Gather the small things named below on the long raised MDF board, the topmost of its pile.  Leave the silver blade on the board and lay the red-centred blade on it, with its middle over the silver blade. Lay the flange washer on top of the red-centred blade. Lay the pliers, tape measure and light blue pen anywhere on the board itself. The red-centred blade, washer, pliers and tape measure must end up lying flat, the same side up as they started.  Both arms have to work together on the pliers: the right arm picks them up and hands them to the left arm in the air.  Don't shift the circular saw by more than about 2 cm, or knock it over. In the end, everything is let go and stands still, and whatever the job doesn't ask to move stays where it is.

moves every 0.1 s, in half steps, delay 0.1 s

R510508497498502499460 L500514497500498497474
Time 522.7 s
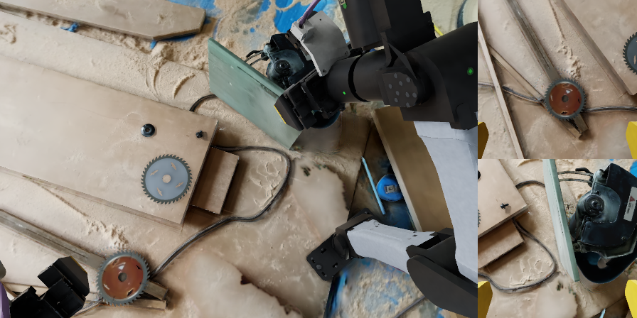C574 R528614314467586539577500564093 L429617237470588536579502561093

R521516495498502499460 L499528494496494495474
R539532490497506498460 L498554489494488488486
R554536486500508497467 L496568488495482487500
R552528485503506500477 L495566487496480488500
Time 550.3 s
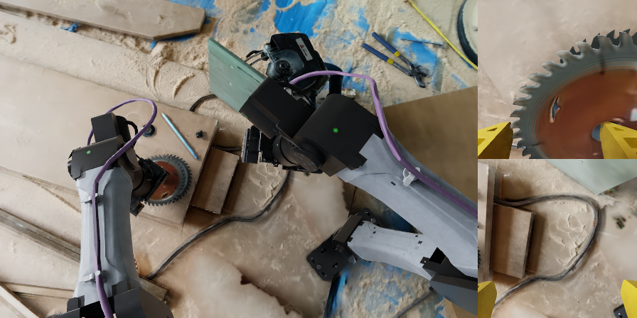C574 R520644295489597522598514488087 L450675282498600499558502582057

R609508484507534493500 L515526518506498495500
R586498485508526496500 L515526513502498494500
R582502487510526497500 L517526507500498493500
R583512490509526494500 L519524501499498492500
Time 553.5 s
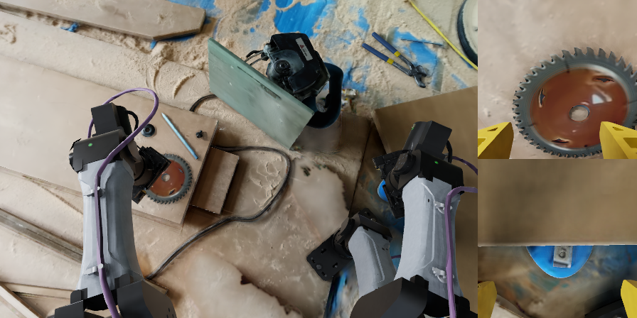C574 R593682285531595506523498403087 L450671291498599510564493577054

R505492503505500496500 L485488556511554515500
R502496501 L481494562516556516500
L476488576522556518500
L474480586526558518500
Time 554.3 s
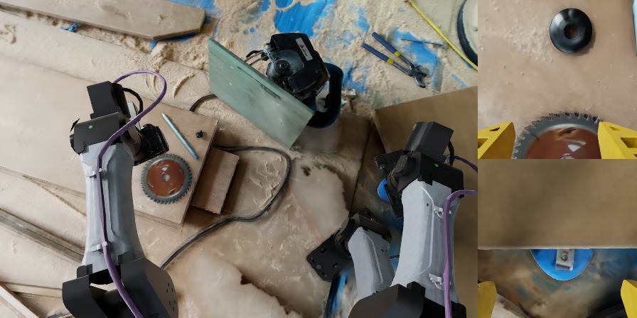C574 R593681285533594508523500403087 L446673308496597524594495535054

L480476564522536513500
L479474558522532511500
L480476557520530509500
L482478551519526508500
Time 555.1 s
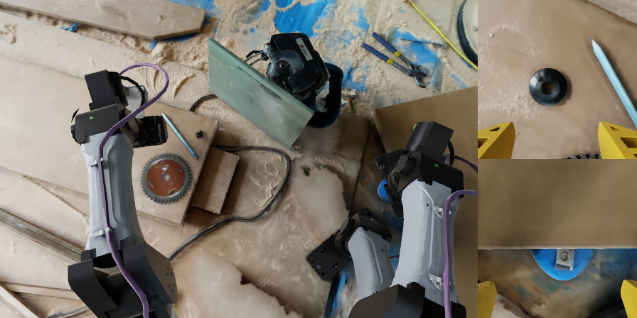C574 R593681285533594508524500403087 L446673318498594533599498511054

L477478540517514507500
L476478537515512506500
L478478531514508505500
L478476524514504505500
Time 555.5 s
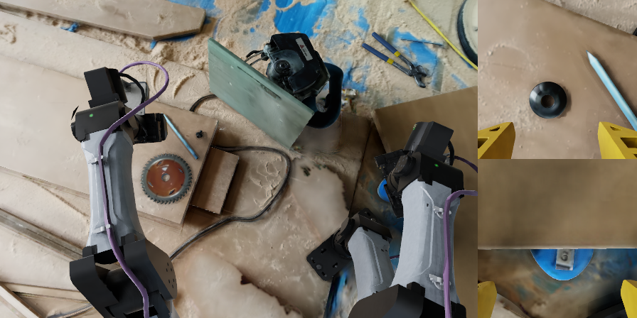C574 R593681285533594508524500403087 L445673320499594535600499505054

L479476519512502504500
L479476519512502504500
L479478519512502504500
L480478518510502502500
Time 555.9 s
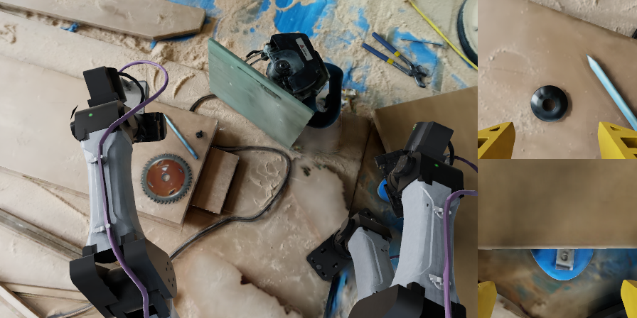C574 R593681285533594508524500403087 L444672321499593537600500504054

L488484514509500501500
L496492509
L503502502
L504504501
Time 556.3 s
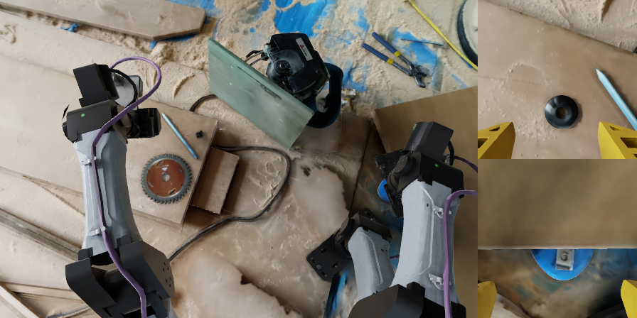C574 R593681285533594508524500403087 L442669323498591541600501504054

L504504498
L504504498
L502504497
L502504497
L502504497
L502504497
L502504497
L502504497
R506510499500500497500 L504508498497504500500
R508520499 L503512500497506500500
R513534499502500494500 L504522501497512500500
R520538502504502491500 L505532503497518500500
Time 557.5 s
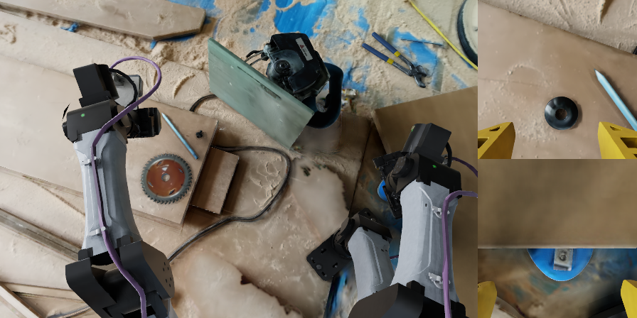C574 R593684284532594507524499403087 L443670323498591541600501502054

R525536506505502489500 L505540503498518499500
R528528510506502487500 L505544503498516499500
R525518513505500489500 L502540501498510499500
R519510511504500491500 L499532502500506500500
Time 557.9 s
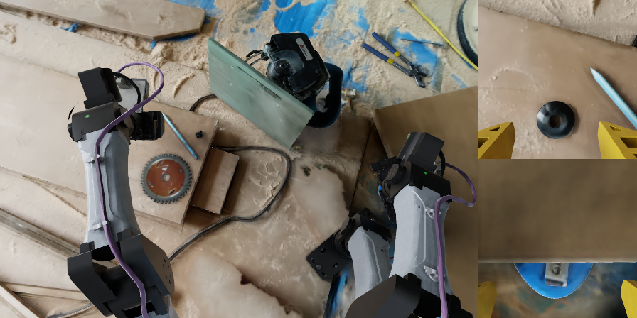C574 R595690284535593509524500403087 L444675324502592540600500495054

R516502509503500492500 L496522502
R513500506 L496516502
R510502502 L496510502
R509504501 L496510499
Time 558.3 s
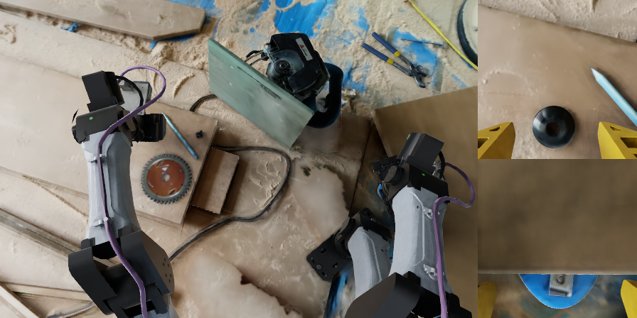C574 R595690285537592510525501403087 L444677324502591541600500494054

R509512501 L497510498
R509518501 L497510498
R509522501 L497516498
R508520503 L497520498
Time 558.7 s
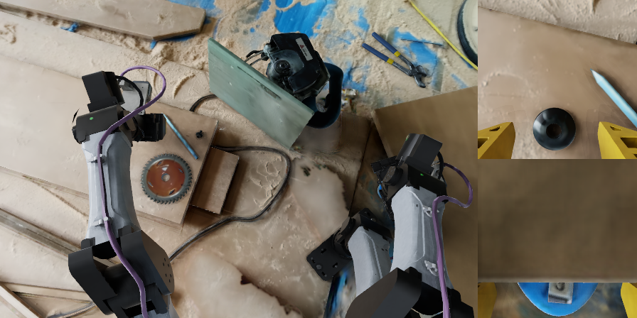C574 R596692285537592509524500403087 L444677324502591541600500494054

R508514506 L498522496
R507512507 L497520498
R507514507 L496518499
R507516505 L494516501
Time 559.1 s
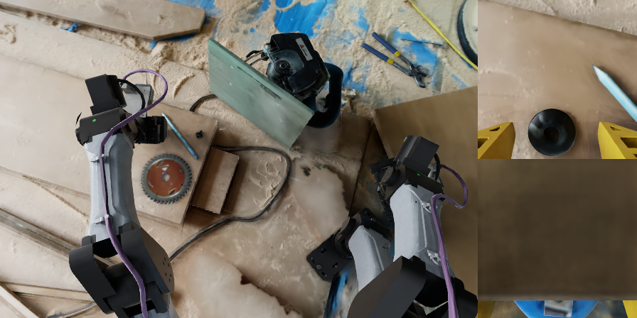C574 R596695285537592509524500403087 L444680324503591540600500493054

R507510505 L494514501
R507504505 L496510499
R505500506 L496506499
R503500502 L497504498
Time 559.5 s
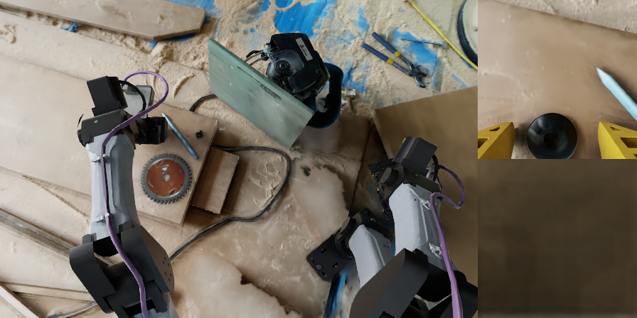C574 R597696285538592509524500403087 L444681324503591541600500493054

L495506497
L495504497
L495504497
L497504498
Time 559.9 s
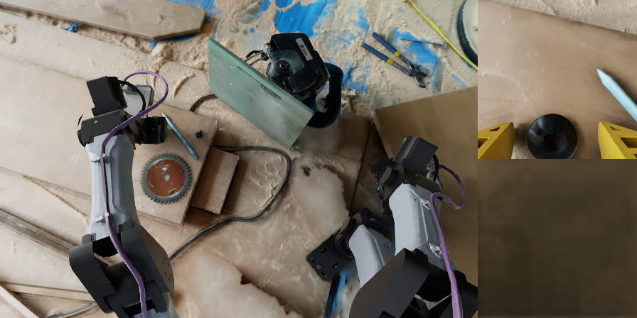C574 R597696285538592510524500403087 L444681324503591541600500493054

L497504498
L497504498
L497504498
L497504498
L497504498
R500500500499500502495 L497504498499500502495
R500500500499500502495 L497504498499500502495
R500500500500500500490 L497504498499500502490
R500498503502500501490 L500504497499500502490
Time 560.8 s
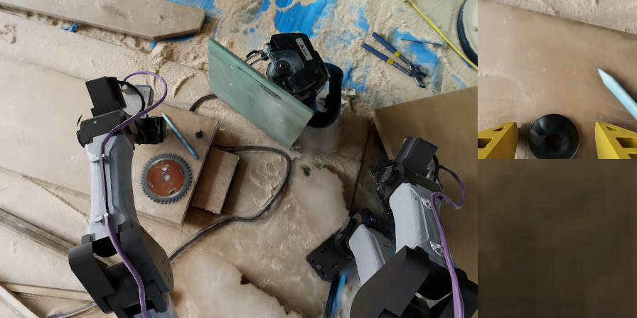C574 R597697285538592509524499403080 L444681324503591541600500493046

R500498503502500501490 L500504497499500502490
R500498503502500501490 L501504496497500500490
R499498504502500501490 L501504496497500500490
R498498503502500501490 L501504496497498500490
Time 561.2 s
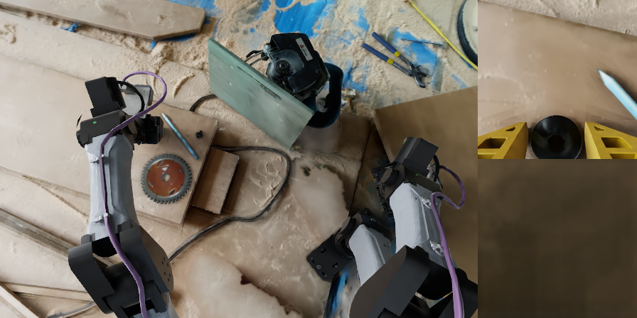C574 R597697285538592509524499403068 L444681325503591542600500493035

R499498502502500501495 L501504496497498500495
R499498502502500501495 L501504496497498500495
R487496501502500501495 L501494496497498500495
R477494498502500501505 L501486496497498500505
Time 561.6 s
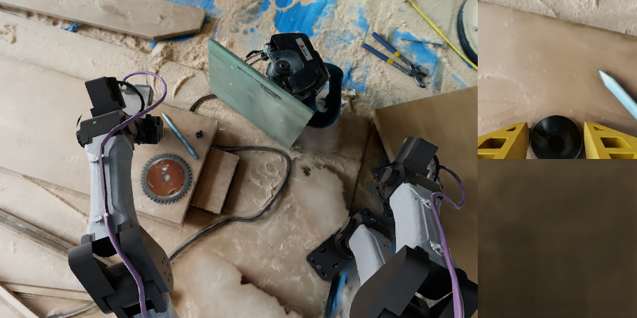C574 R597697285538592509524500403068 L444681325503591542600500493035

R461490492 L502462494
R450488484 L502438494
R451476483496506502500 L501430496
R459466481492510501500 L501424506
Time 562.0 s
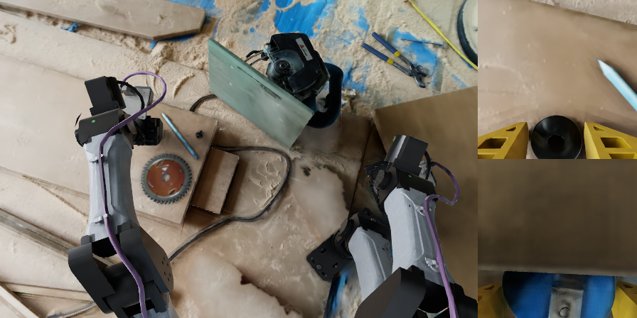C574 R591694287537592515529504404068 L444679322503592538600500493035

R479470481491512499500 L503436510507500500500
R496456495495514497500 L503446510507500500500
R504454498496512495500 L502452511507500500500
R503450502496508495500 L502452514509500501500
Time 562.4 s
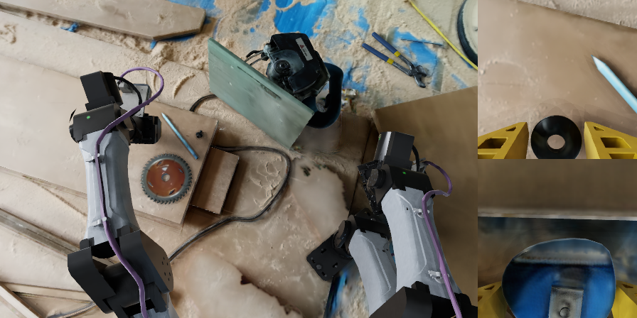C574 R588690287535593512526503403068 L444677322503593536600499493035

R502456501496506495500 L500452517510500502500
R502466497493506495500 L501456516512500501500
R502472494493506495500 L501460516509500501500
R502472494493504495500 L502470511507502500500
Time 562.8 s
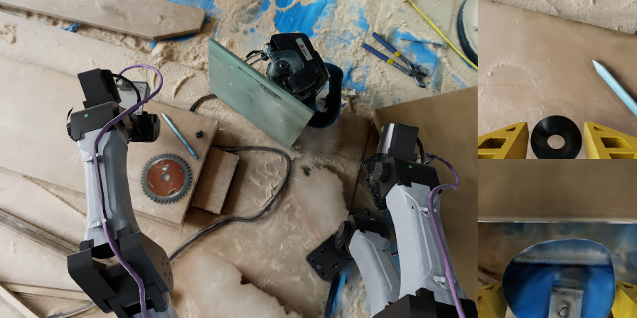C574 R587686289536593513525504403068 L443675323503593538600500493035

R502472497496504495500 L503474510507502500500
R504470498496504495500 L503490502
R504472498496504495500 L506494499
R504478498495504494500 L503494500
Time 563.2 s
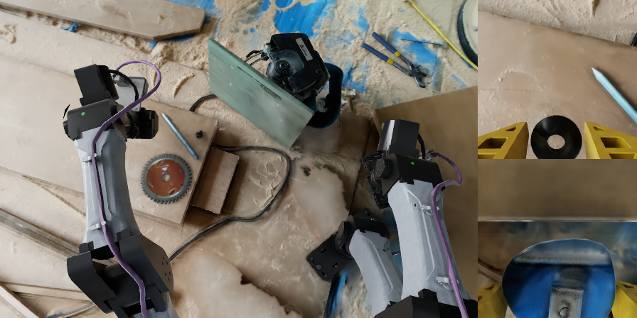C574 R587683289535593512525503403068 L443672324502592540600501493035

R503484495495504494500 L503494500
R505486493495504494500 L503494500
R506486492496504495500 L503494500
R506484495496504495500 L503494500
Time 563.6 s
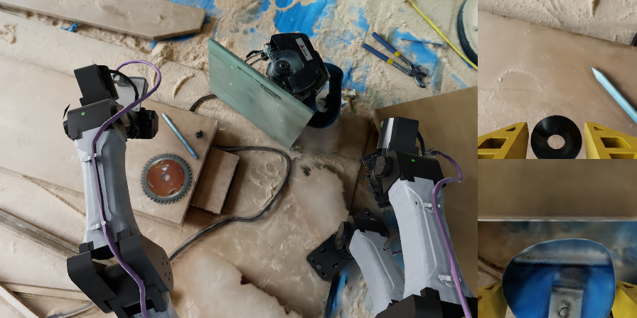C574 R587683289536593511525502403068 L443672324502592540600501493035

R506484495496504495500 L503494500
R505488496 L504492501
R503494495 L503488502
R502500494 L502488504
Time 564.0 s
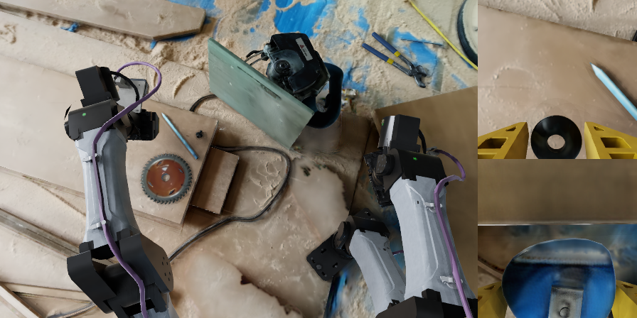C574 R587681289538592510523501403068 L443673323502592539600500493035

L501488506
L499492504
L499496504
hold
